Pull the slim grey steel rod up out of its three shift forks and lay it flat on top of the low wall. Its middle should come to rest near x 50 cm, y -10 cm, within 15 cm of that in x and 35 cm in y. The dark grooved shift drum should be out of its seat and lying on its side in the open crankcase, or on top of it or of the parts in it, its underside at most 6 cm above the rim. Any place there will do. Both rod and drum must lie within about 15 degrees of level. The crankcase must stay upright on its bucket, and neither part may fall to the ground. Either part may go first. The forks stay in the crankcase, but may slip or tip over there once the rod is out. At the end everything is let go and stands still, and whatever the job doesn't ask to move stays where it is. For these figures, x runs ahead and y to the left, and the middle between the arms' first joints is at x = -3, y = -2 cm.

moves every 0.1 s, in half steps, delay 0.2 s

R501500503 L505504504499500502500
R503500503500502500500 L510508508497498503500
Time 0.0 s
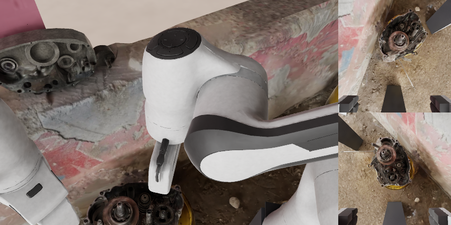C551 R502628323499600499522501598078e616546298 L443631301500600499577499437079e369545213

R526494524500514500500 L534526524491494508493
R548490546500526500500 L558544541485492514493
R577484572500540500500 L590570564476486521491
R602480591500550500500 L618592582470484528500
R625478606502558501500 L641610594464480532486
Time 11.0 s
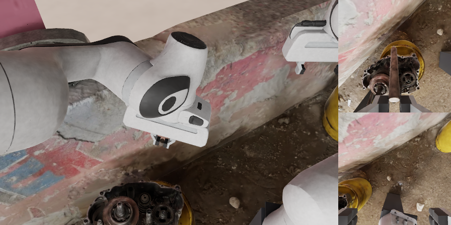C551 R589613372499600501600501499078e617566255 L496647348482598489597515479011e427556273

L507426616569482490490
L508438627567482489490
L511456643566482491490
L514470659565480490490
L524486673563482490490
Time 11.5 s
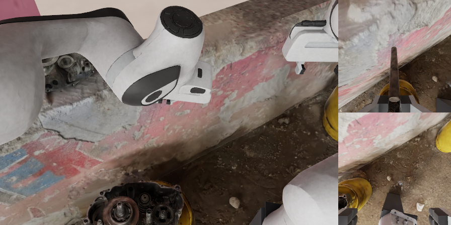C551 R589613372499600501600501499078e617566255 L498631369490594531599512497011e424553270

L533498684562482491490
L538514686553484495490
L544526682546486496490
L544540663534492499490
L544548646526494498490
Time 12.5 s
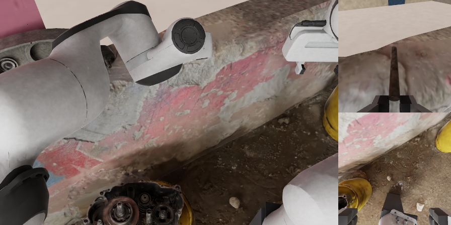C551 R589613372499600501600501499078e617566255 L503635417490571570599502512011e439579289

L508514520502498494490
L504508518
L502506518
L502508518
L502510518
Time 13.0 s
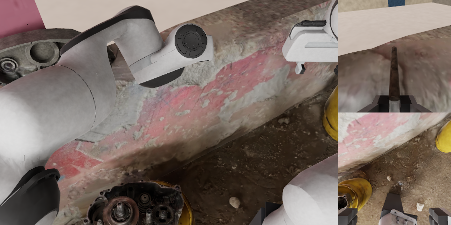C551 R589613372499600501600501499078e617566255 L505638420490570571599502512011e440584291

L503510516
L502510511
L504506508
L504502501
L503498499
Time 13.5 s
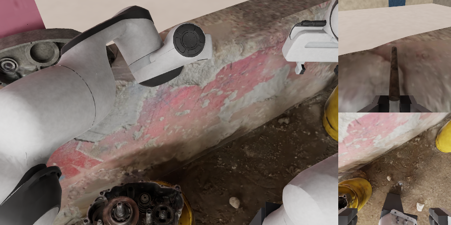C551 R589613372499600501600501499078e617566255 L505639422491570571599500513011e440585293

L501496496
L499496496
L499498497
L497498497
L497500497
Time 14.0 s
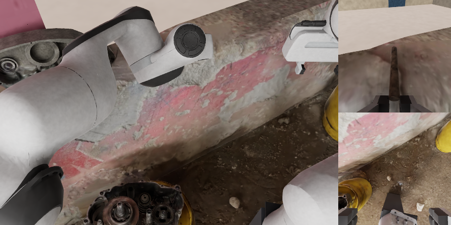C551 R589613372499600501600501499078e617566255 L505639422491570571599499513011e440586293

L497500497
L497500497
L497500497
L497500497
L497500497
L497500497
L497500497
L497500497
L497498497
L499498497
L499498497
L499498497
L499498497499500502525
L499498497499500502525
L501500498499500502522
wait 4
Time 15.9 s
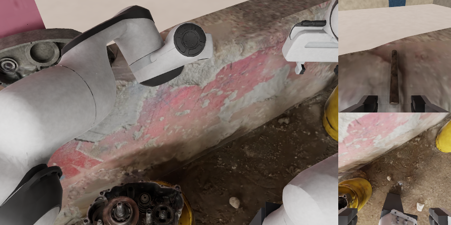C551 R589613372499600501600501499078e617566255 L505638422491570571599500513036e440586293

L501496498
L501492496
L500478481
L501464465496502501500
L495458435485506506500
L490458410474508508500
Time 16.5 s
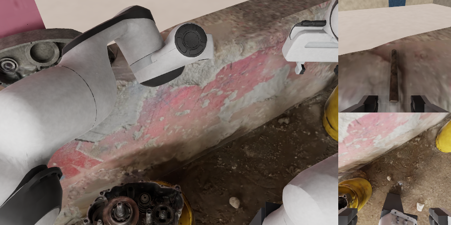C551 R589613372499600501600501499078e617566255 L505638421491570571599500513036e440584292

L482474380458514511500
L476490359449518512500
L470506346440522516500
L465516340437526517500
L465524347435526516500
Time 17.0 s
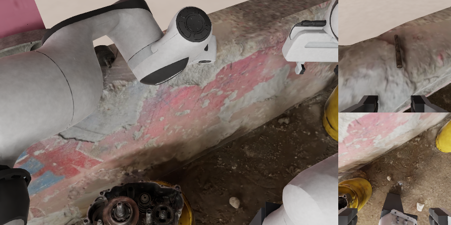C551 R589613372499600501600501499078e617566255 L504633404488582556599510506036e436571284

L465530355436526514500
L466548370438526515500
L469562384438526515500
L474586401438524515500
L481604413438524515500
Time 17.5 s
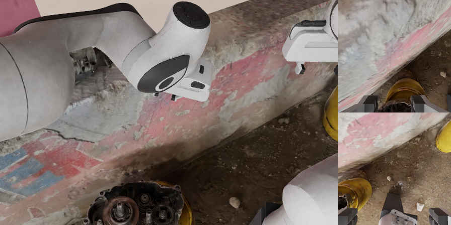C551 R589613372499600501600501499078e617566255 L498639374482597518596521482036e430561278

L484618427440522516500
L490630435440522516500
L495638441438522515500
L499638447438522515500
L501634454440520514500
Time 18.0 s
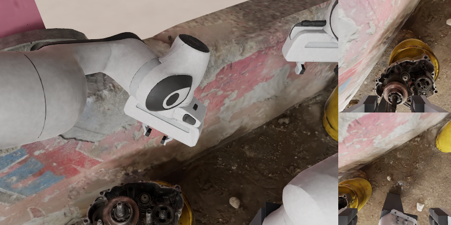C551 R589613372499600501600501499078e617566255 L491658353469593481588521458036e431565281

L500632458446518511500
L498624468457512509500
L494618475466508506500
L494598487478504501500
L493580496488500498500
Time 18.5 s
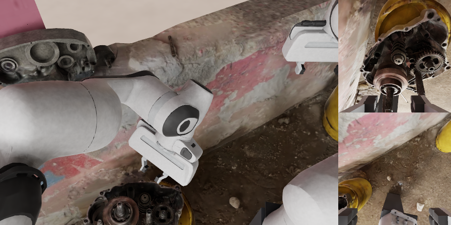C551 R589613372499600501600501499078e617566255 L488682339454577455579513440036e439580290

L498552506495498496500
L504532512500496494500
L509518516501496492500
L511512516503496492500
L511512516503496492500
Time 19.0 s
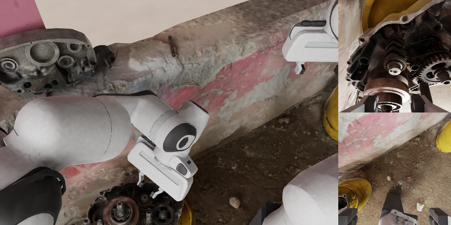C551 R589613372499600501600501499078e617566255 L485694335450571451577510437036e441587292

L511512516503496492500
L509510516503496492500
L509510516501496492500
L508510513500496494500
L505508510
L504508508
L505506504
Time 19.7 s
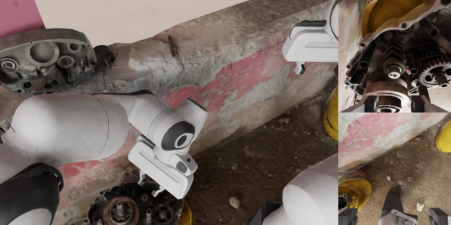C551 R589613372499600501600501499078e617566255 L485695336454573450578508438036e440588293

L506504502
L506502500
hold
hold
hold
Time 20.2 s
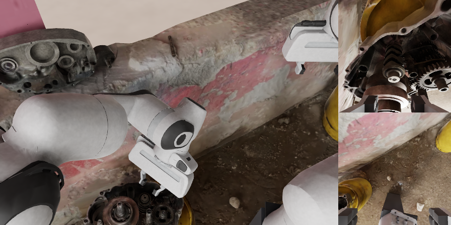C551 R589613372499600501600501499078e617566255 L486696337455574450579507439036e440589294

L496496499
L496498499
L497498497
L497498497
L496498499
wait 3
L490514492
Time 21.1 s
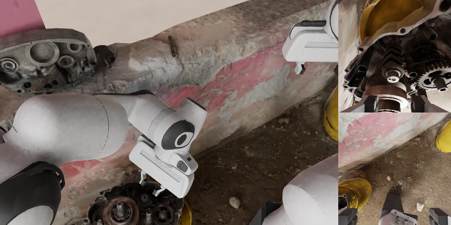C551 R589613372499600501600501499078e617566255 L486696337454574450579507439036e440589294

L482530483
L477546475
L472558471
L478550478
L486538487
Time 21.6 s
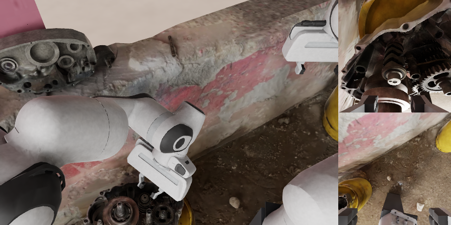C551 R589613372499600501600501499078e617566255 L484699335454573449579508439036e440589294

L493526496
L496518499
L497514501
L498512499
L500510500
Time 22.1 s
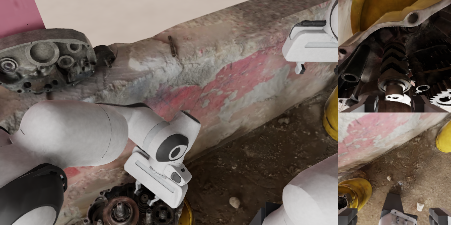C551 R589613372499600501600501499078e617566255 L482704333453572449579508439036e440590295

L500510500
L500510500
L500510500
L499508497
L499504497
L498502499
hold
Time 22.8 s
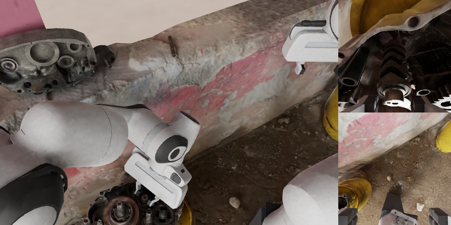C551 R589613372499600501600501499078e617566255 L482706333454573450579508439036e440590295

hold
hold
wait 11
L500498500499500502465
L498498499499500502465
L499498497499500502481
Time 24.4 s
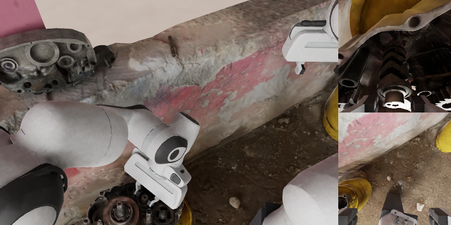C551 R589613372499600501600501499078e617566255 L482706333454574450579508439028e440590295

L501498498499500502481
L501498498499500502481
L501496498
L502492501
L504488501
L504482501
L506476502
L506472502
L506470502
L506472502
L506460500
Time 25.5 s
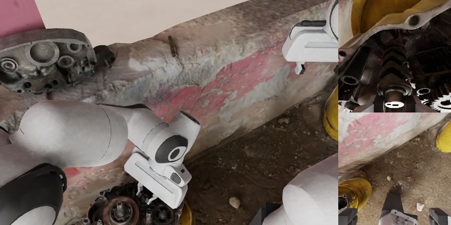C551 R589613372499600501600501499078e617566255 L482705333454573450579508439020e440589295

L506448500
L511428499502500501490
L513410500504498501490
L518410498511492504490
L521414494518484508490
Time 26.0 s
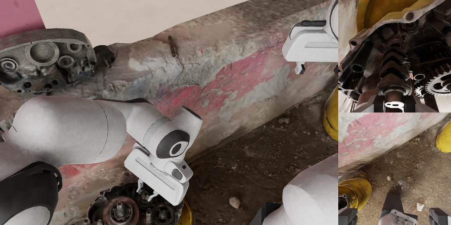C551 R589613372499600501600501499078e617566255 L483699333453573450579509439020e439586293

L526440492529474514490
L528462491536468518490
L530484491543462523490
L534500494547458524490
L535508497551456524490
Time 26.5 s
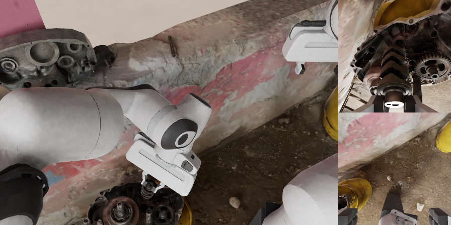C551 R589613372499600501600501499078e617566255 L487686334454577456585525454020e439580289

L536508500551456524490
L537506502553456524490
L536506506553456524490
L537508508555456525490
L539510511555456525490
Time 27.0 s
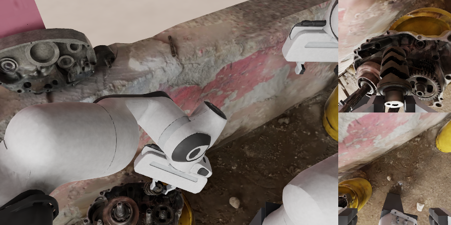C551 R589613372499600501600501499078e617566255 L494687332451581467587549492020e444579283

L542514514555456525490
L547516516554456527490
L547518518554456527490
L545516517554458529490
L539516515554458529490
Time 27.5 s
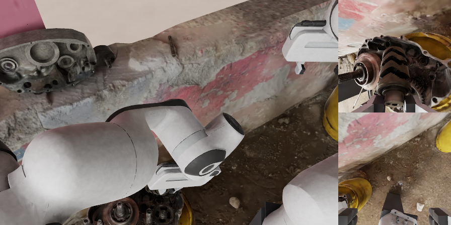C551 R589613372499600501600501499078e617566255 L500688331445581479573558536020e450582277

L533516513554458529490
L526516511554456529490
L518516508554456529490
L515516507554456529490
L513516506554458529490
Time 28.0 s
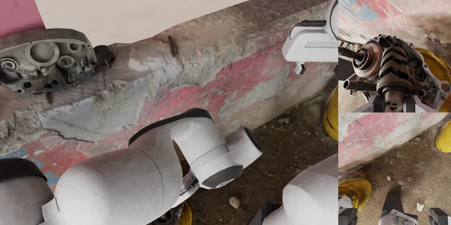C551 R589613372499600501600501499078e617566255 L504691332436576488546550574020e457591273

L511516504552458528490
L514518503552456528490
L515520501552456528490
L515522499550458527490
L516528495541464522490
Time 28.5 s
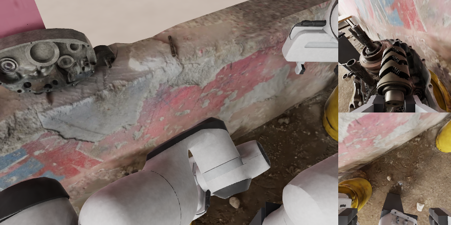C551 R589613372499600501600501499078e617566255 L503694331425566492512525596020e462601271

L517532493534470518490
L517534493524478510490
L517532493517486506490
L516524495508492503490
L515514494
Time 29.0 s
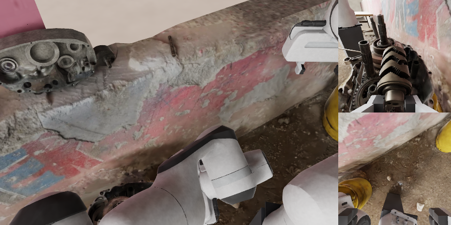C551 R589613372499600501600501499078e617566255 L503699331419557491489500599020e464613271

L515506494
L514502496
L512500496
L512500496
L509502497
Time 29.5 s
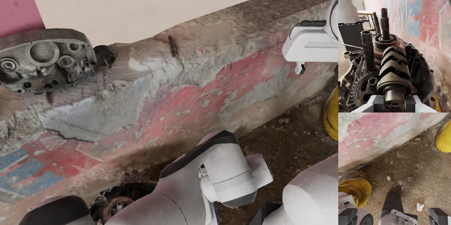C551 R589613372499600501600501499078e617566255 L504701330418556491487496599020e464618271

L507504498
L504504499
hold
hold
hold
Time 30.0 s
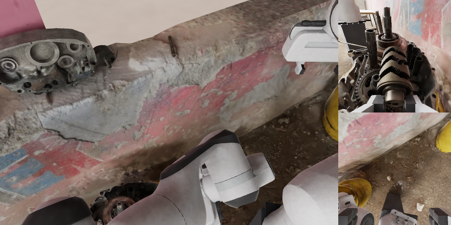C551 R589613372499600501600501499078e617566255 L505702330418557490486497599020e464620272

L497496501
L497496501
hold
hold
L501502498
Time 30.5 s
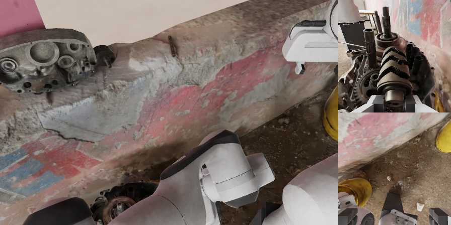C551 R589613372499600501600501499078e617566255 L505702330418557490487498599020e464621272

L501508498501498498490
L501512498
L502516501501498496490
L502516501
L501516503
L501514503
L501512503
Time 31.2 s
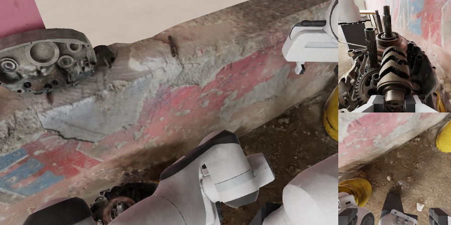C551 R589613372499600501600501499078e617566255 L505702330419557490486498599020e464621272

L501512503
L501512503
L499510502
L499508502
L498504499
hold
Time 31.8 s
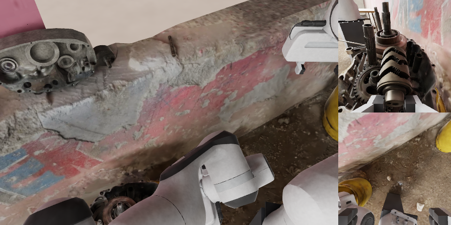C551 R589613372499600501600501499078e617566255 L505704330419558490486498599020e464621272

hold
hold
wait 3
L501500498500500500526
L501500498500500500526
L500500500500500500525
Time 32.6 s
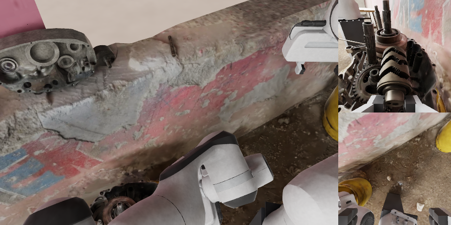C551 R589613372499600501600501499078e617566255 L505704330419558490486497599020e464621272

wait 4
L502496501
L506492500
L510474501
L515456501
L515422501499500502517
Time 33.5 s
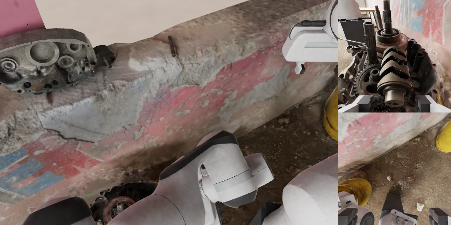C551 R589613372499600501600501499078e617566255 L506704330420559490485497599046e464620272

L512396502499502502517
L506384502499502502521
L497382503501504503512
L489408501501506504512
L484434497500506506505
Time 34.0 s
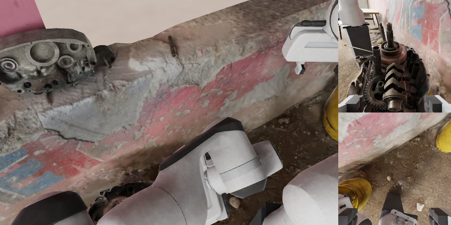C551 R589613372499600501600501499078e617566255 L508690330421560488483497598070e464614272

L484466497499506508500
L486486497499508508500
L487496500499508508500
L489498502499508508500
L492496504500508506500
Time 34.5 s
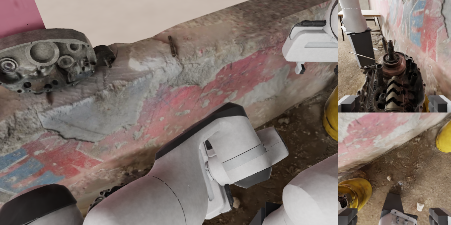C551 R589613372499600501600501499078e617566255 L508679330422561487482498598076e463605270

L494494504502508507500
L497494503503508505500
L499496502501506504500
hold
hold
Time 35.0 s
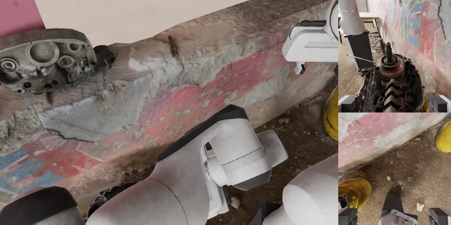C551 R589613372499600501600501499078e617566255 L507679330420559489485497599076e464605269

L499504504
L499504504
L499504502
L499506502
L501504503
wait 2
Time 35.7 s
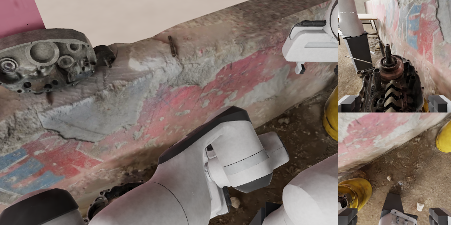C551 R589613372499600501600501499078e617566255 L506679330419558490486497599076e464605269

hold
L504500501
hold
hold
hold
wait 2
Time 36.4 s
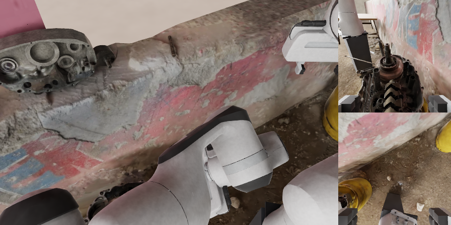C551 R589613372499600501600501499078e617566255 L506679330419558490486497599076e464605269

hold
hold
hold
hold
hold
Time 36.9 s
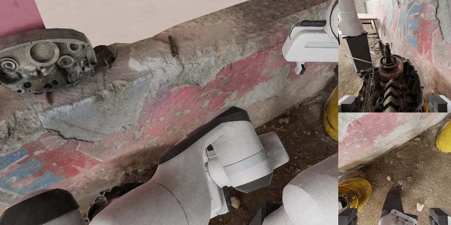C551 R589613372499600501600501499078e617566255 L507679330419558490486497599076e464606269

hold
hold
hold
hold
hold
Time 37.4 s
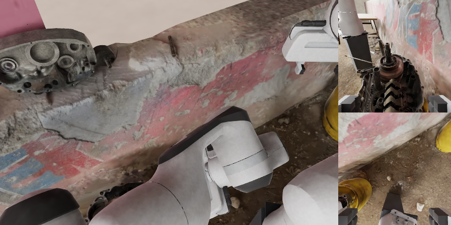C551 R589613372499600501600501499078e617566255 L507679330419558490486497599076e464606269

hold
hold
hold
hold
hold
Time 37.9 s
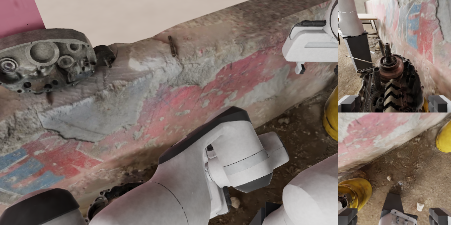C551 R589613372499600501600501499078e617566255 L507679330419558490486497599076e464606269

done
